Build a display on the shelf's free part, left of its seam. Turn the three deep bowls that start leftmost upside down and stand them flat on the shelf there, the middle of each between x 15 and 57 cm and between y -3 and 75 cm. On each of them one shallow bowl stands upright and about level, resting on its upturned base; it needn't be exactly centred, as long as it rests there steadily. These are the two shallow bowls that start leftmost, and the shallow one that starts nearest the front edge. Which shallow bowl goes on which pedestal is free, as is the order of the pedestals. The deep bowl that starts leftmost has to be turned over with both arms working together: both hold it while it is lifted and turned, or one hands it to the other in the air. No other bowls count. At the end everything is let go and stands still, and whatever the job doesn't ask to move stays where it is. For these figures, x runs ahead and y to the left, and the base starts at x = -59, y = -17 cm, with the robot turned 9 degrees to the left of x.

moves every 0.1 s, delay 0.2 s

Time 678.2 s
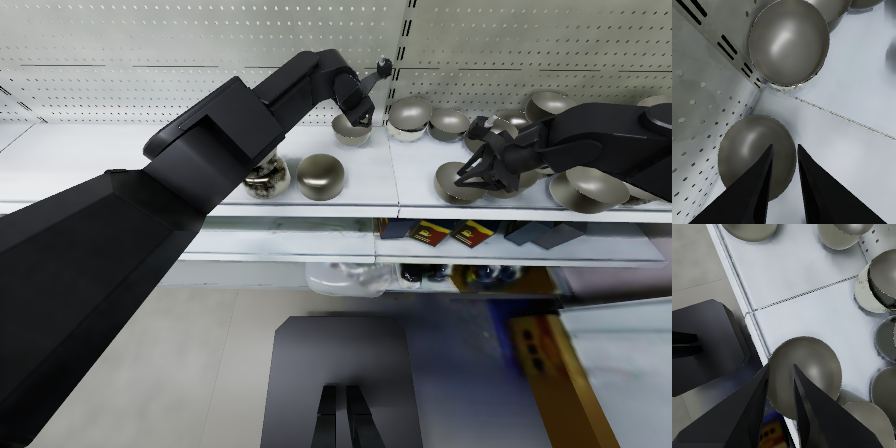C561 R570588326461586532542486590026e641532255 L523589380549580535542513410027e445552309

hold
R499502497500501501500 L501503499500501500500
R500505494 L502506499
R499514489 L503514498
R500519487500500500500 L503520497500501499500
R497514487 L502517496
R496514489 L498522495
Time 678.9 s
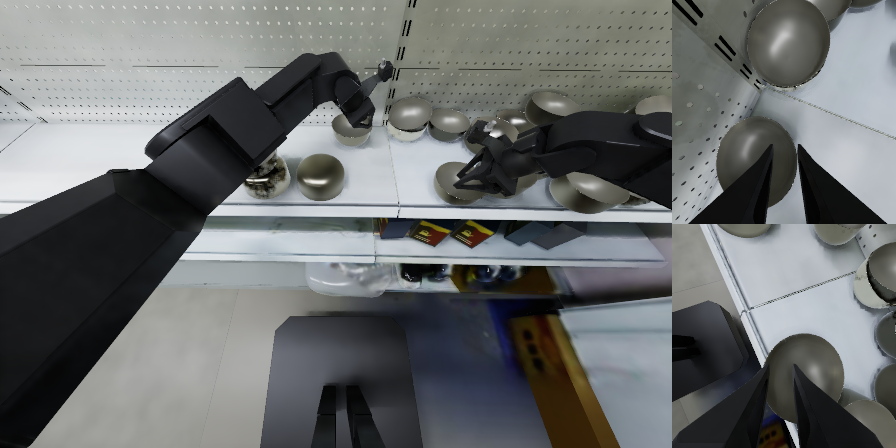C561 R571591326461585535545485588026e641533254 L524591381549579536541515410027e446552309

R496514493 L499522496
R496517491 L500522496
R497516493 L500520495
R496513494 L500516496
R496513495 L500515496
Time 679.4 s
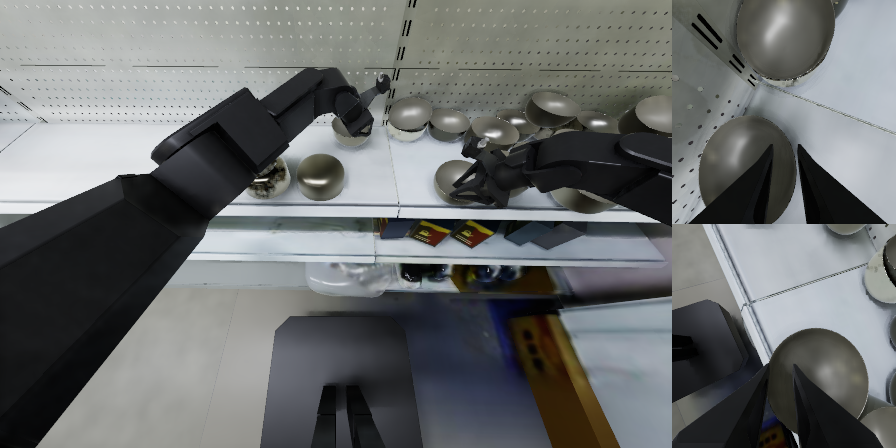C561 R570596324460585535545485588026e641535253 L525597381550579536540515410027e447554308

R497513496 L500515496
R498514497 L500515495
R498514497 L499515496
R498512496 L500513496
R497509495 L500511496
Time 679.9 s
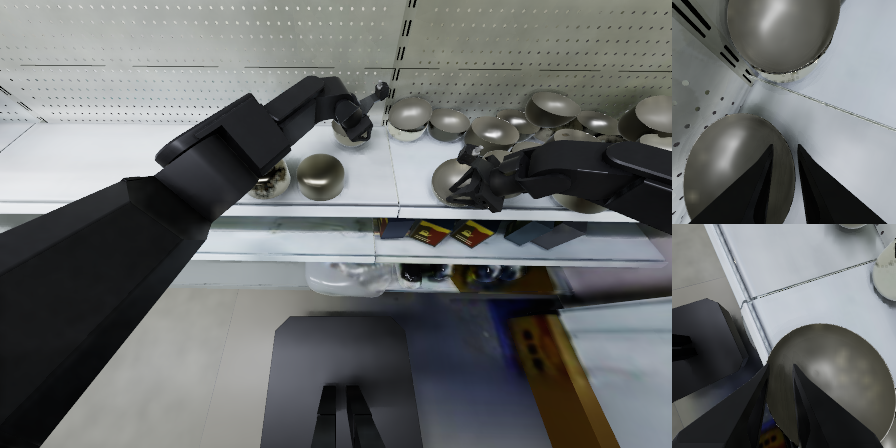C561 R570600324460585535544484588026e641536254 L525601381550579536540515410027e447555308

R497507496 L501508496
R497506496 L500507496
R497506496 L500507496
R498505497499500500474 L500507496499500500473
R499503498500500500474 L500505497499500500473
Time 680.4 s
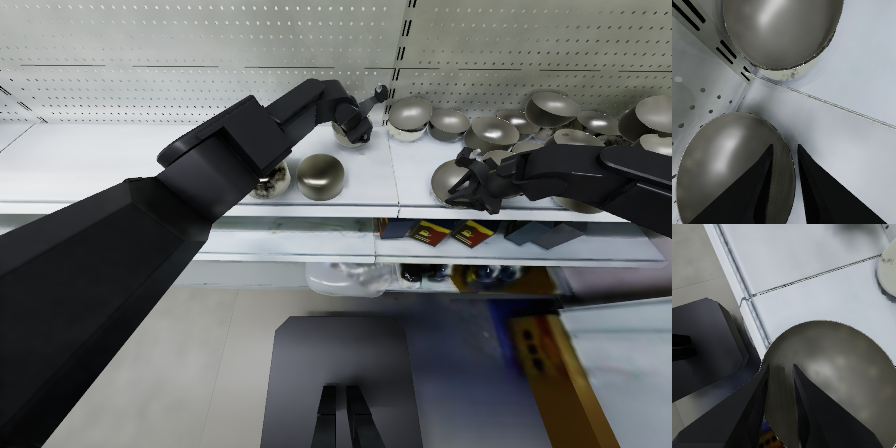C561 R570601323460585534544485589026e641536254 L524602381550579535540515410027e448555308

R499500499500500500486 L500502498500500500487
L499502498499500500493
R498498500 L499503498499500500493
R498498500 L499502499499500500493
R498499499 L500502498
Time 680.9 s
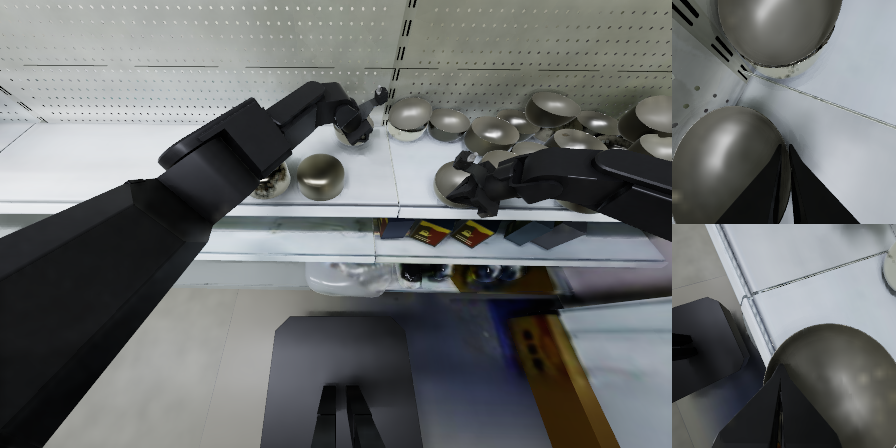C561 R570603323460585534544486588000e641537254 L525603380550579535540514410008e448556308

L500502499
L499502499
L499502499
L499502499
L499502499
L499502499
L499502499
R500497500 L498494498
R500495501 L498486497
R501492503 L490474495
R501489503 L480465495502499498493
R501487505 L478464502505498497493
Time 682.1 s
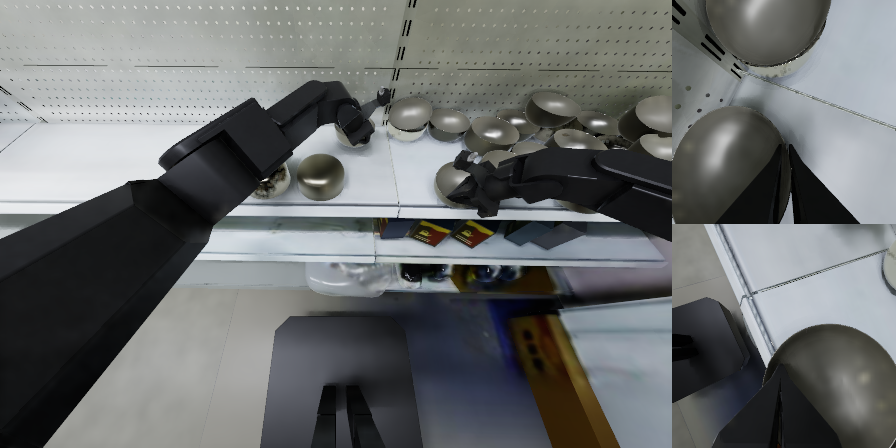C561 R570603322461586533545486588000e641537254 L525603377548582532539512409008e447556307

R502483505 L477463501505499497493
R502479505 L477462495503500497493
R503476506 L471462495504499497493
R505480506503500500500 L478471501505499498493
R505481504 L480471499504500497493
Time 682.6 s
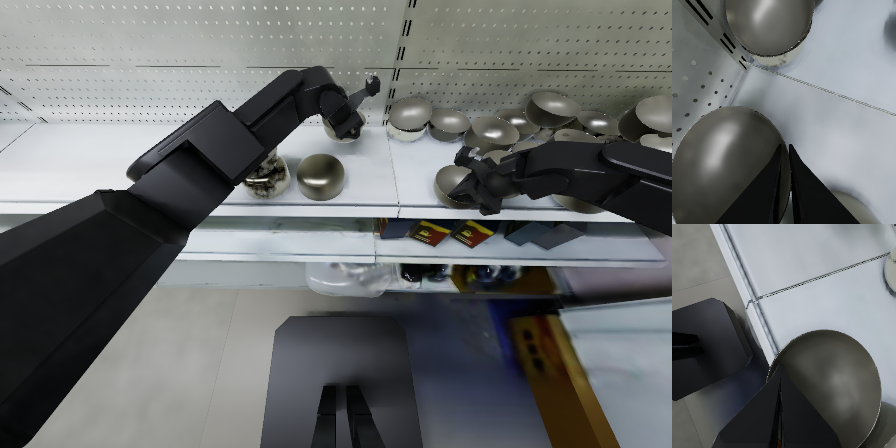C561 R569599322460586531544488589000e641536254 L515594372548582531539512409008e435558304

R504479501 L476467495503500497493
R503474502 L467462495504499498493
R504479503503501499500 L474470500504498498493
R503483503 L479471498505499498493e481497492
R502485501 L477469493504500497493
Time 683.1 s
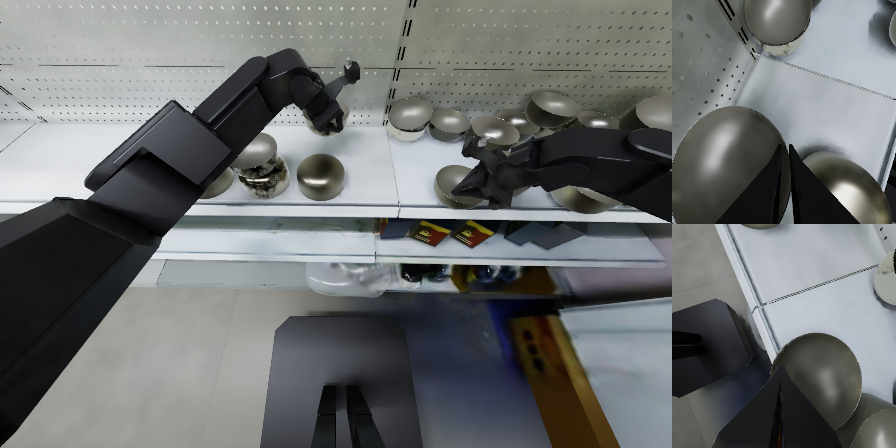C561 R569593321460586531543488589000e642533253 L503586368548582532540512409008e423558300

R503483501502500500500 L469463493504499497493
R504485503 L473470500504498499493
R505489505503501500500 L477470498504499498493
R504491505 L475469493504500498493
R505492504 L464466493505499498493e465480486
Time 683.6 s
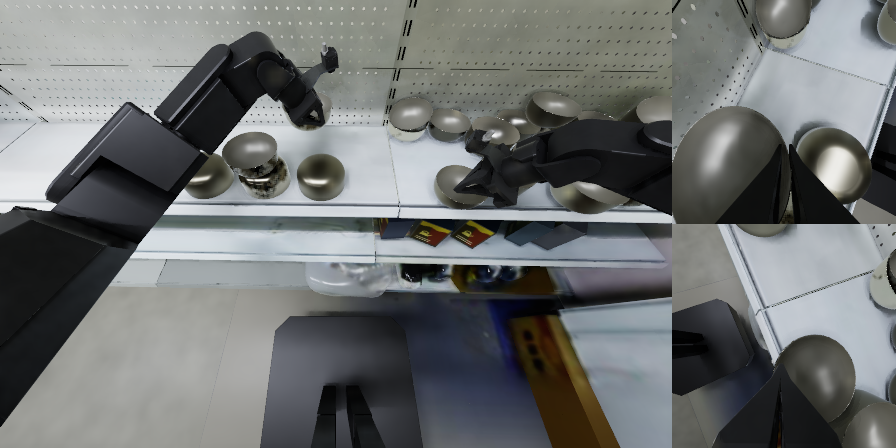C561 R568590320460586530542488590000e642532252 L493579363549581532540511409008e414557296

R505492504502501500540 L460472492504498498493e462479483
R505492504502501500540 L460477491505498501493
R504493504502501500534 L465478489504500500493
R502496502501500500514 L466482487504500499493
R501498501 L462486489504499499493
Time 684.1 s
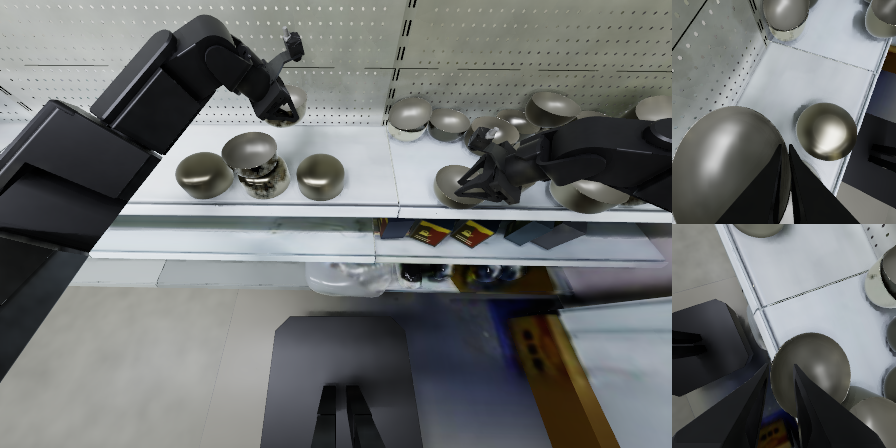C561 R569589320460586532543487589033e642532252 L478572357550580532540512409008e400553288

L461487487503499498493e469484473
L475485494503498499493e479484483
L473487494504499501493
L474487490504501499493
L462488487503499500493
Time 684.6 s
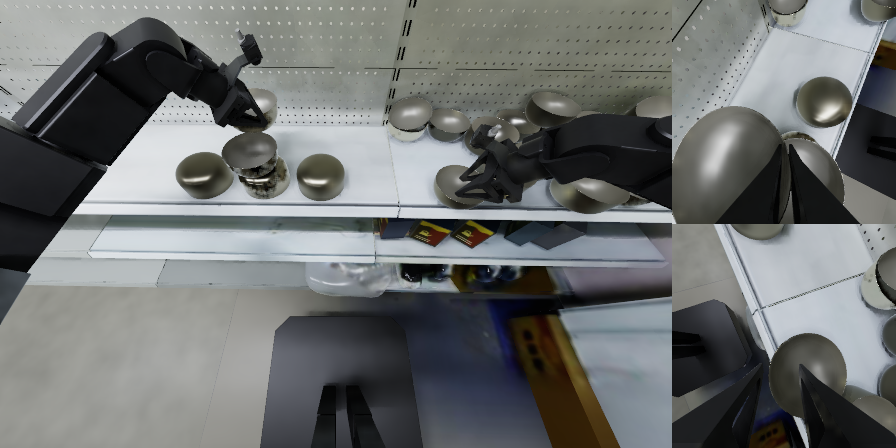C561 R569588321460586532543486589040e642531252 L463571351551580533541512410008e388549278

L471489493502498500493
L474485494503498499493
L473484491504500498493
L460486488504498499493
L470486494503497500493
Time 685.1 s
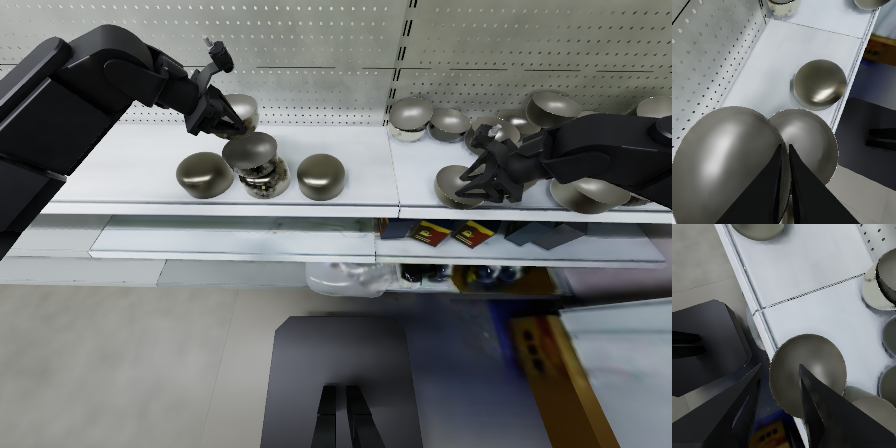C561 R569588321460586532543486589040e642531252 L451571345551579532539512409008e382546270

L474488494503498500493
L473489491504500498493
L461492489503498499493
L463498492503497500493
L471502497503497499493
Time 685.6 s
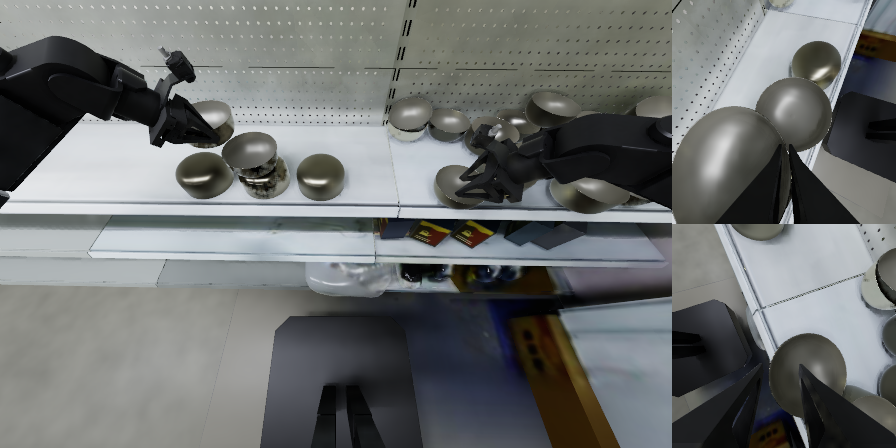C561 R569588321460586532543486589040e642531252 L438572339552579533538513408008e375542259

L476505498502497500493
L478501500502497501493
L482495502503497501493
L485494503504497500493
L487495503504498500493
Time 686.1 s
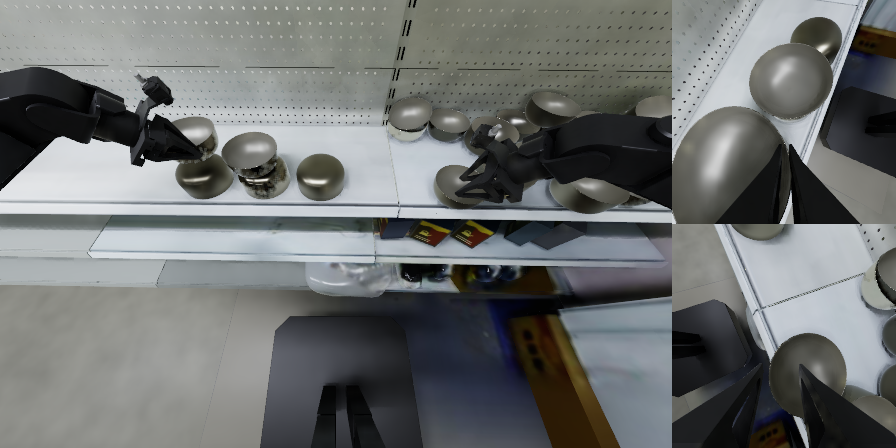C561 R569588321460586532543486589040e642531252 L429578335553579532539512409008e372540252

L487496503503498500493
L487494504503498501493
L487494504503498501493
L488494504503498500493
L488494504503497500493
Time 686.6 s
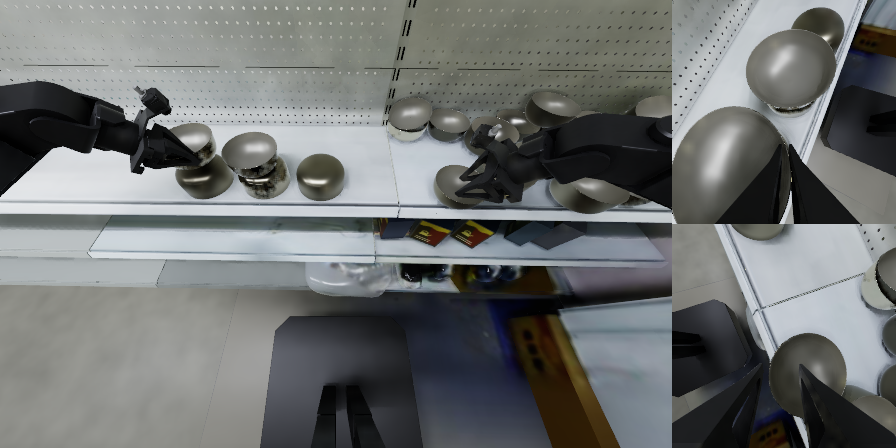C561 R569588321460586532543486589040e642531252 L426582334553578533539512409008e371541250

L489491505503497501493
L490488505503498501493
L492486506504498501493
L492487506504498500493
L492487506504498501493
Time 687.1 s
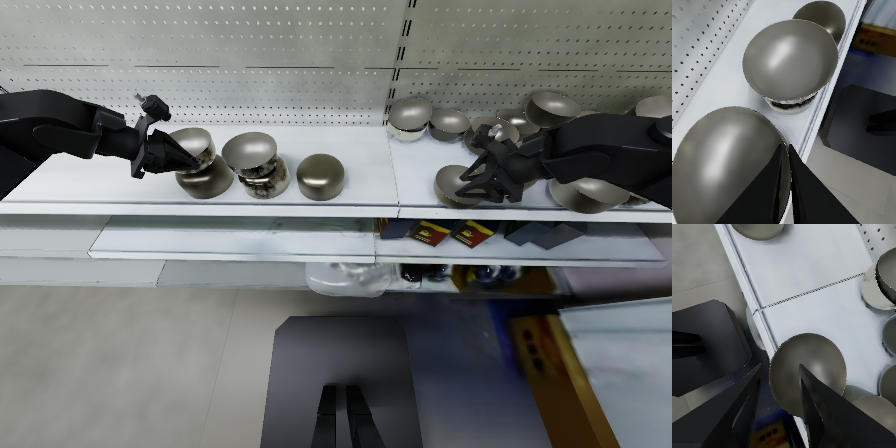C561 R569588321460586532543486589040e642531252 L425584333553578532539511409008e371541249

L492487506503498501493
L495490504
L498491504
L499494503
L499496502
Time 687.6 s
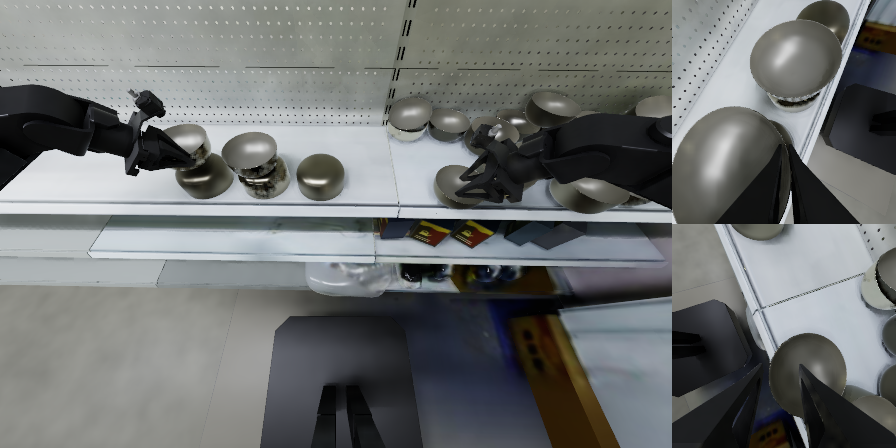C561 R569588321460586532543486589040e642531252 L423582334552578535540513409008e371540248

L500498501
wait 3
R499501499 L500502500
R499502498 L500505500
R499505496 L501510499
R499508494500501499500 L501515498
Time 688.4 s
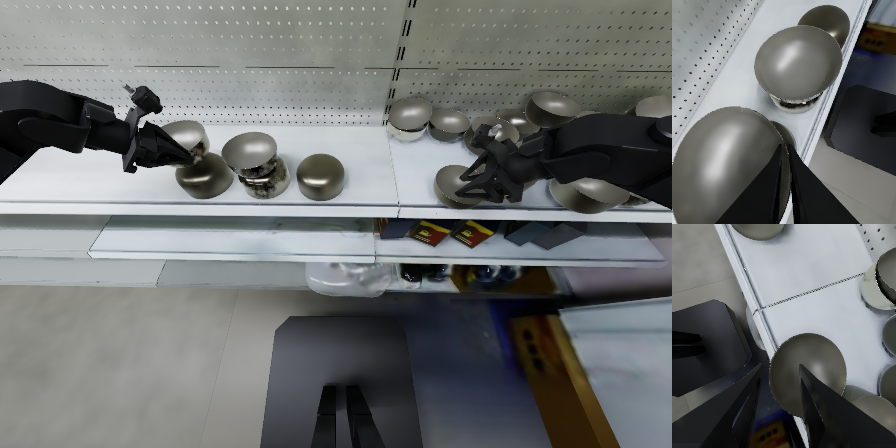C561 R569588321460586532543486589040e642531252 L423580334552577536540515410008e371540248

R499517493 L503519496498499500493
R498525490 L504519497
R498532490497499500500 L506515497
R499536493 L507512498
R499533495497500499500 L507509499
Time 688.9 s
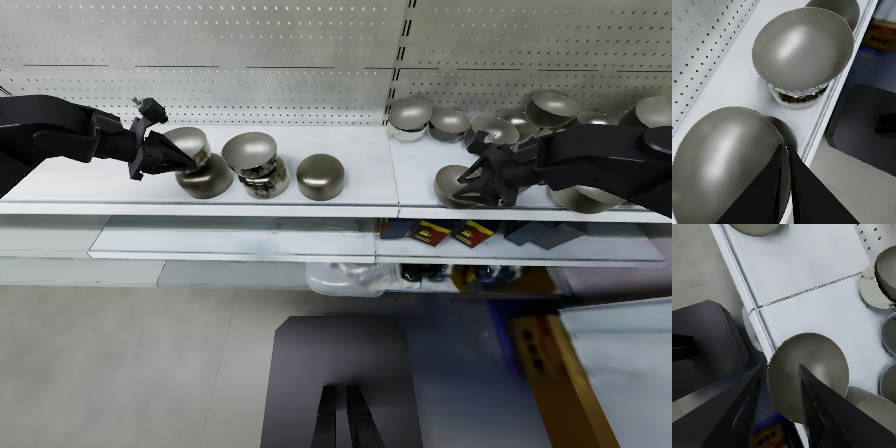C561 R569592321460585536544483588040e642532252 L422585334551578537542515411008e370541248

R500528496497500499500 L508507499
R500518496 L508506499
R501513496497501499500 L508506499
R500510496 L508506499498501499521
R499510496 L508506499498501499521
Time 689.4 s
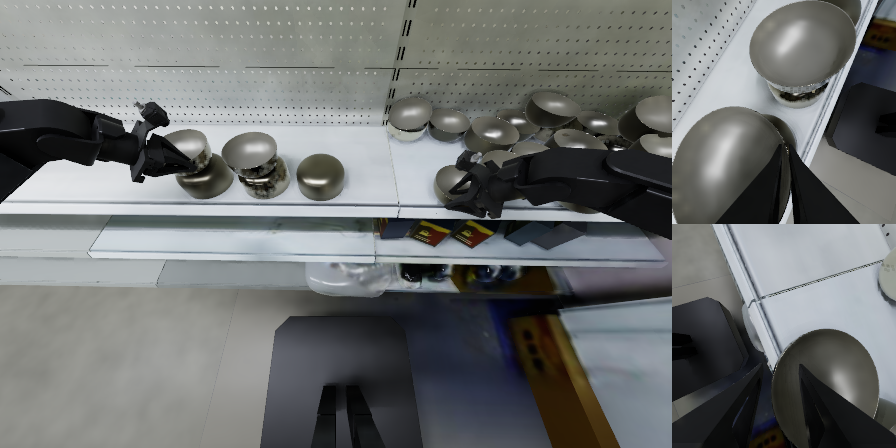C561 R569600320460585535543484589040e641535253 L422586334550578537542515411008e371541247

R499509496 L507505499499501499517
R499509496 L504504499
R499507497 L502504498
R500504498 L502503499
R500502499 L501502499
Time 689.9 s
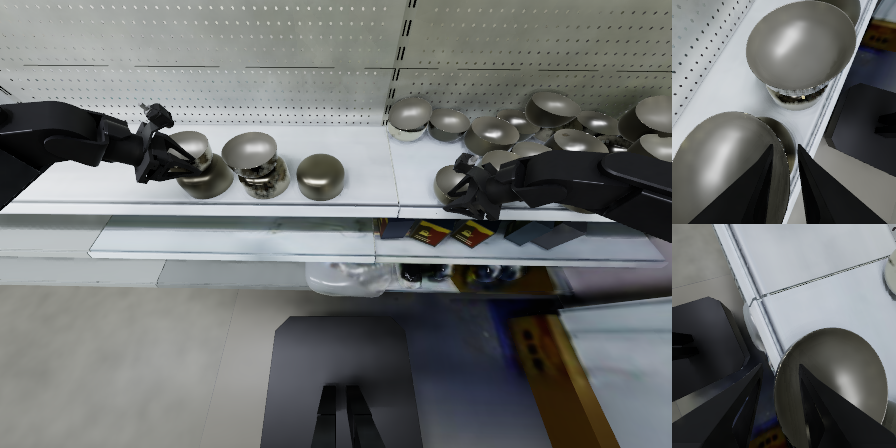C561 R569602320461585534543485589040e641536253 L423587334551578536542515410027e371542248

hold
hold
R500500500500500500460 L501491498
R500500500500500500460 L501481497
R500500500500500500473 L499469496
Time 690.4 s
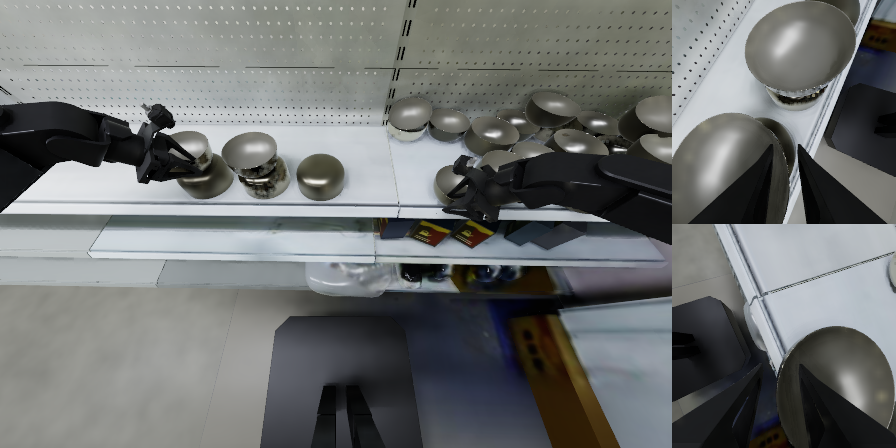C561 R568602319461586533544485589034e641536253 L423587334551578536542514410027e371542248

R500500500500500500491 L497458494
R500500500500500500492 L493462494503500502500
R500500500500500500492 L493468489502500502500
L494472485
L491473485502501503500
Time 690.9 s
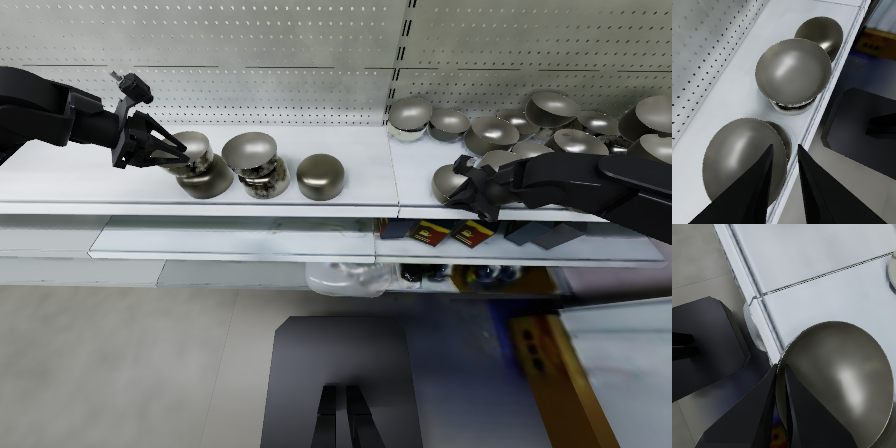C561 R569602319461586534544485589009e641536253 L424575332553578535542512410027e369537246

L492477488
L495482491
L495484492
L494484492
L494485493
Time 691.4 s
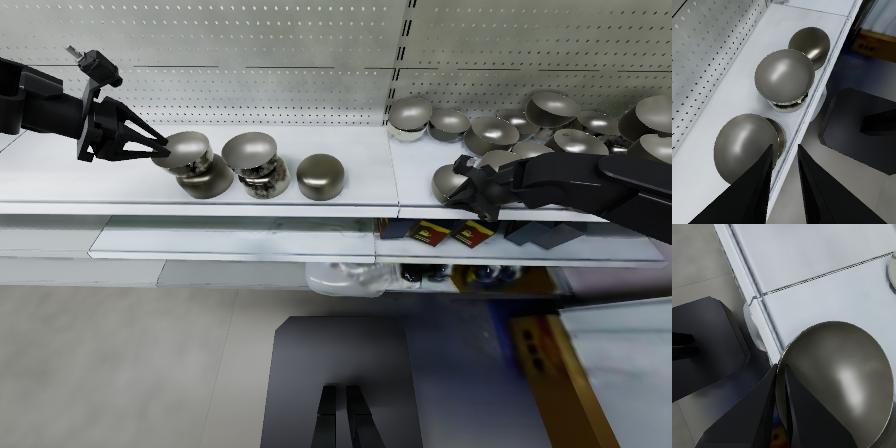C561 R569602319461586534544485589009e641536253 L422567327552578535542512410027e367531242

L494486493
L496486494
L495486494
L495486494
L495489495
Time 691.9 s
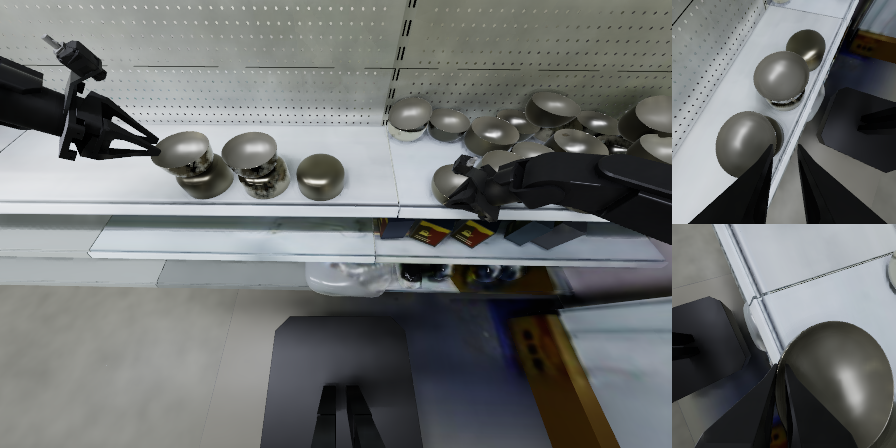C561 R569602319461586534544485589009e641536253 L421564324552578534542512410027e367528239

L496490497
L497491498
L497492498
L497492498
L497492498
L498493498
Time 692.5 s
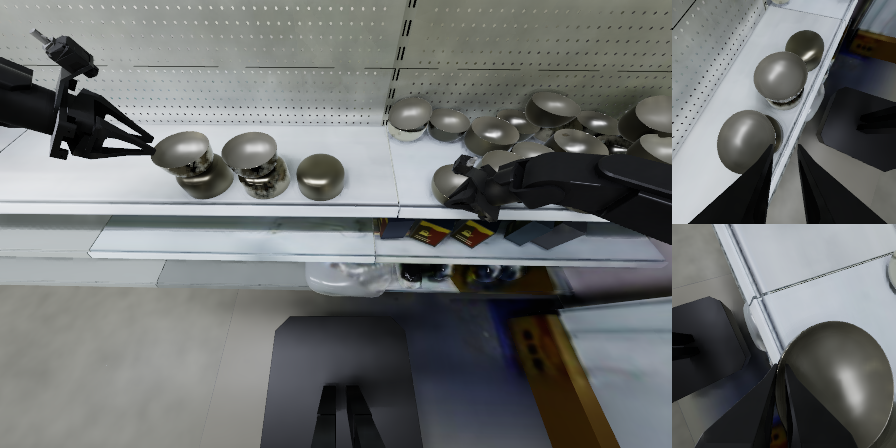C561 R569602319461586534544485589009e641536253 L421563323552578534542512410027e367527238

L499496499
L500498500
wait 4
R498493500
R495485500
R482475501500496501492
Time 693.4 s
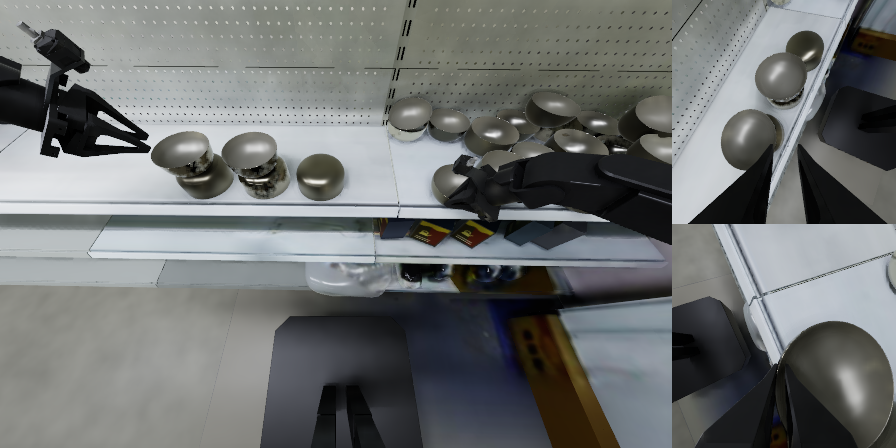C561 R569602319461586534544485589009e641536253 L420561323551578535541514410027e366526237

R469467503502493502492
R456465508504491503492
R454468508504490503492
R457472508504490503492
R460473507504490503492
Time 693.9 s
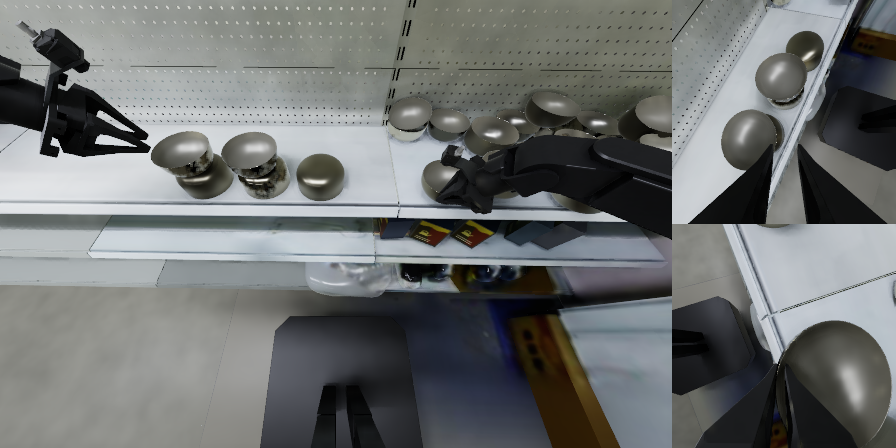C561 R559597320460588527539489592008e638538259 L420561323551578535541514410027e366526237

R460474507503491503492
R460475507503491502492
R461476508503491502492e479508527
R462477508502491502492e478507527
R463477511503493503492
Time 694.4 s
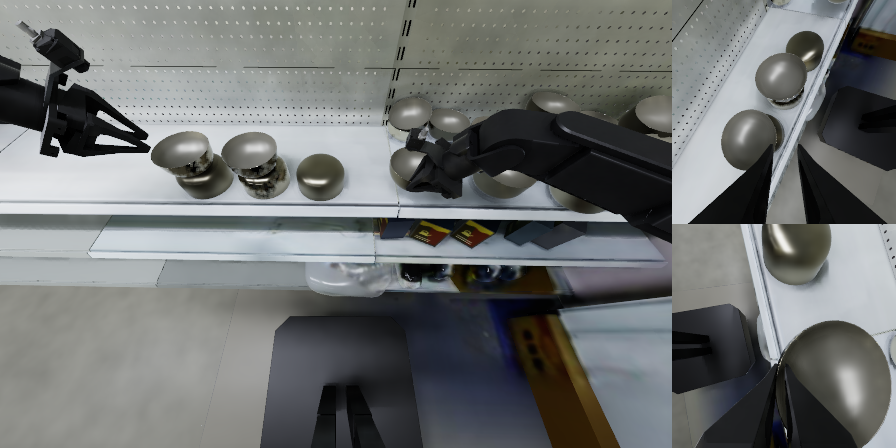C561 R540590322455586521524489596008e630543273 L420561323551578535541514410027e366526237

R464476513503493503492
R465477512503493502492
R465480512503493502492
R464484509502492502492
R464486510501492501492
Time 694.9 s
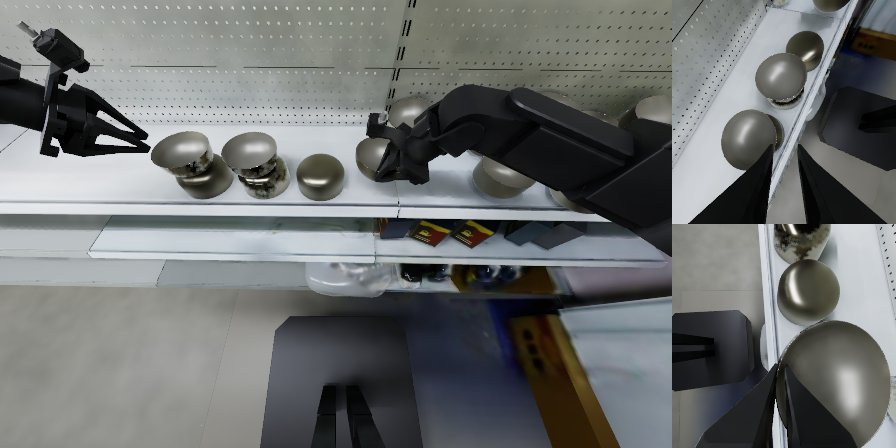C561 R522584324450585515511489599008e617547286 L420561323551578535541514410027e366526237

R464486510502492501492
R466486511502493501492
R471488510502495501492
R477488509502496501492e478498514
R482489508502496501492
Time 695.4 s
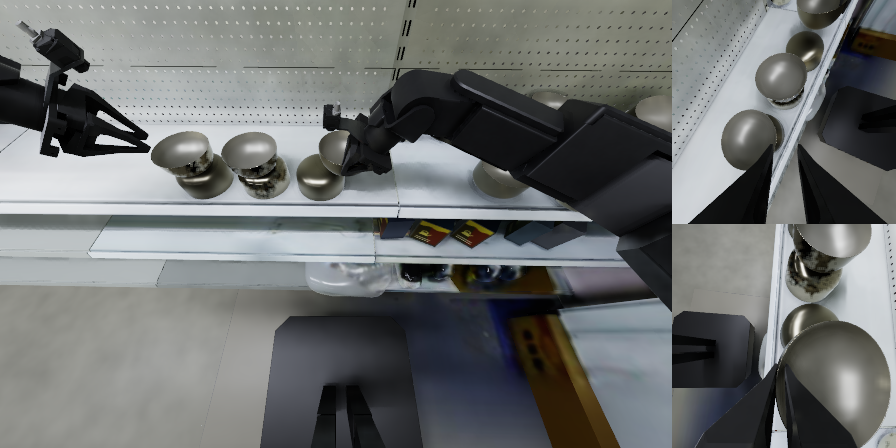C561 R504582326447584507498490599008e603547297 L420561323551578535541514410027e366526237

R485488509502498502492
R489487509502499501492
R491486508503498501492
R491485507503498501492
R492487507
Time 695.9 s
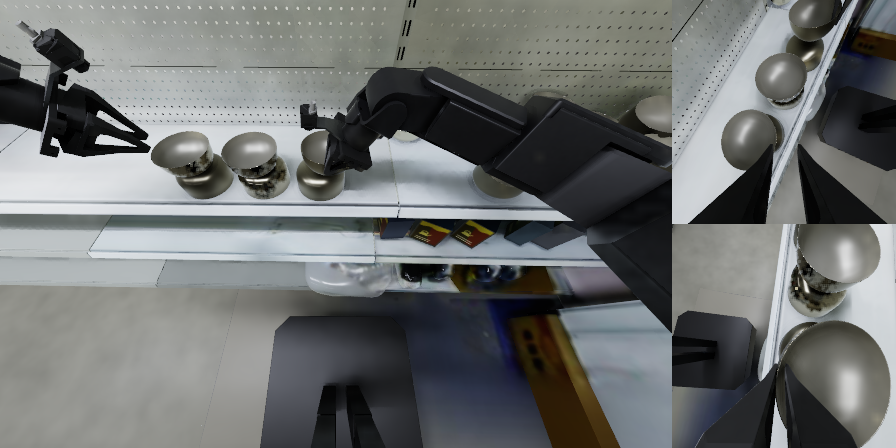C561 R496583327446584503492491599008e595548301 L420561323551578535541514410027e366526237

R493487506502499501492
R493488506502498501492
R494488506503498501492
R496488505
R499489504
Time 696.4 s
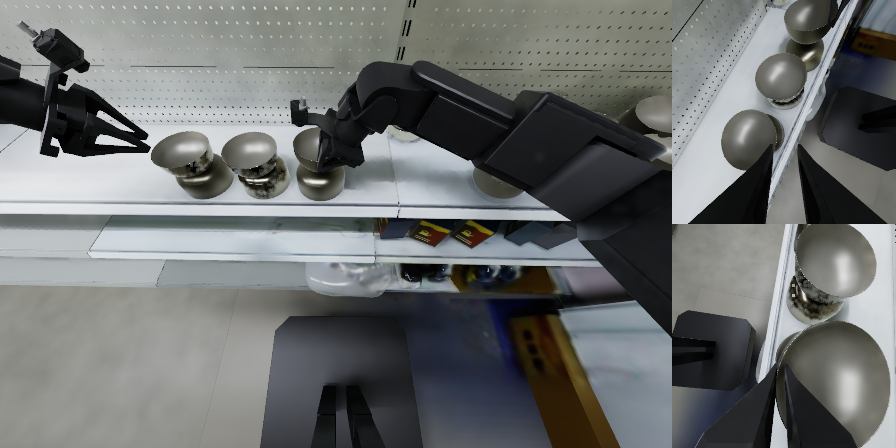C561 R492582328446584502489491599008e591548303 L420561323551578535541514410027e366526237

R500489504
R500489504
R500489505
R500489505
R500491503
R500495501
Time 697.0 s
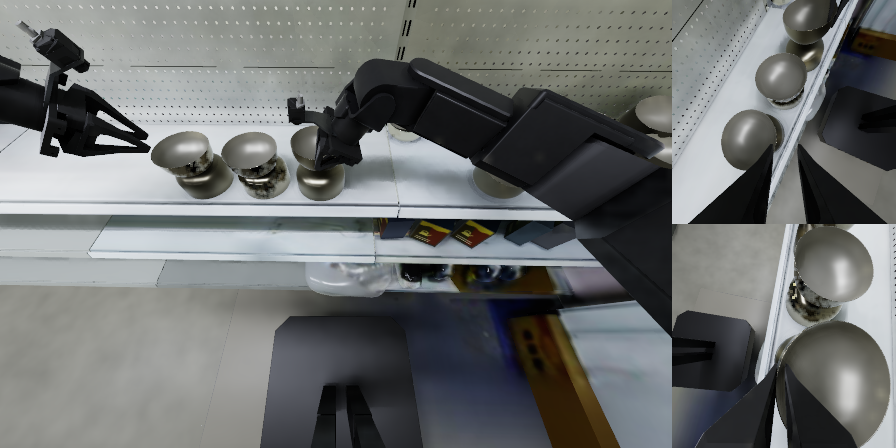C561 R491580329446584503489490599008e591547304 L420561323551578535541514410027e366526237

R500498500
R500498500
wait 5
R501502500
R501505500
R501510500500500498492
R500514499
R500518498499500497492
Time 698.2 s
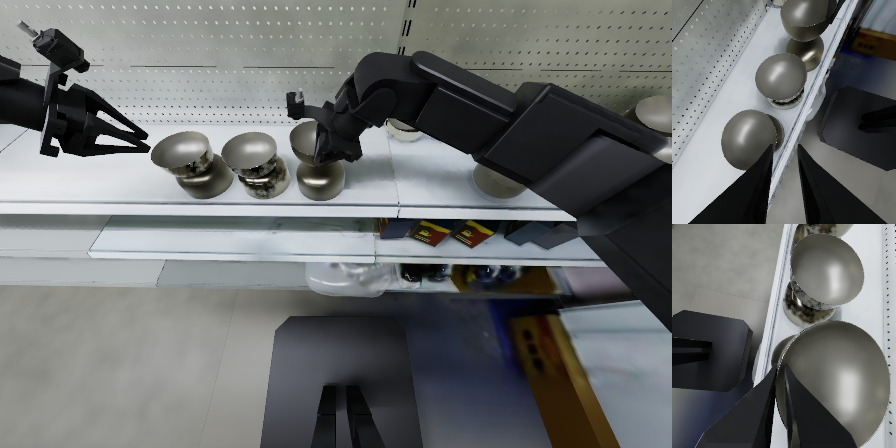C561 R491579330445584504489488599008e591546304 L420561323551578535541514410027e366526237

R500519499
R499519497499500498492
R499517496
R498512496
R498509497
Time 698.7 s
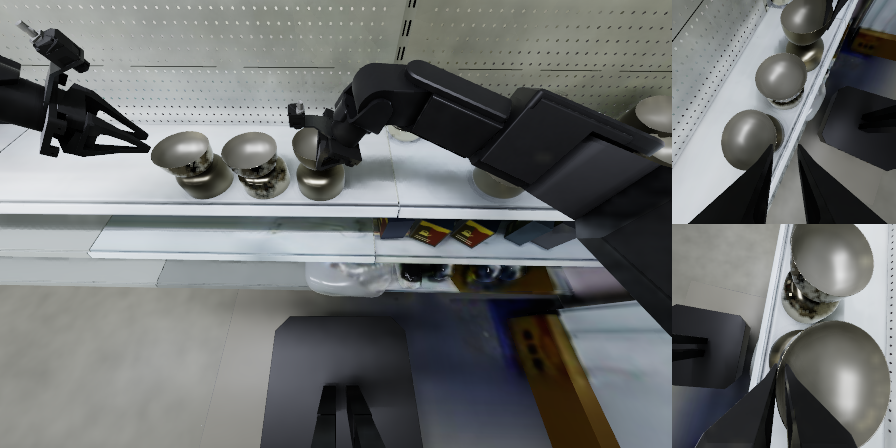C561 R492583330448585506488486598008e590547304 L420561323551578535541514410027e366526237

R498508497
R499508497
R498508497498500499520
R499506498498500499520
R499502499499500500517
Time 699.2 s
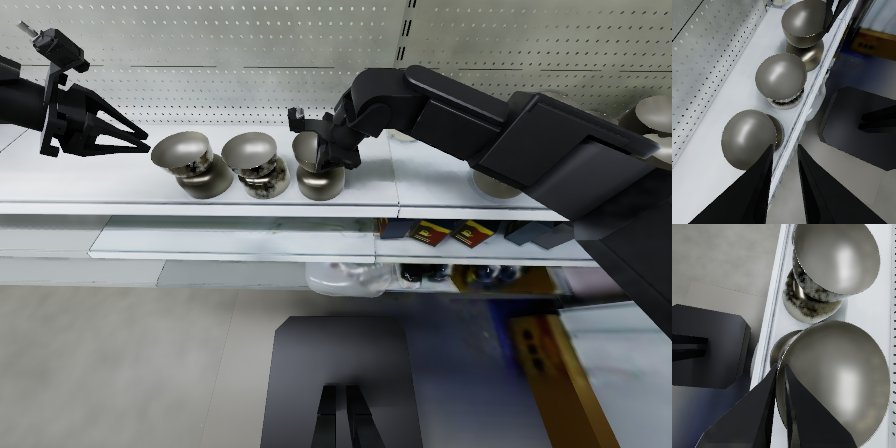C561 R491585330448585506488486598009e590548304 L420561323551578535541514410027e366526237

R501502500
R501502499
R501502500
hold
hold
